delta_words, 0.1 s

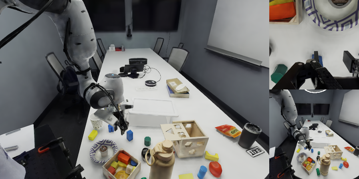R -91 558 557, 2 100 1, -80 1 61, 49. Camera 664, 0 46 89, 100 0 0

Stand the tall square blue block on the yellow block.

R right 24 down 5 away 12 tipnear 1 cw 6 tipleft 1 open 1
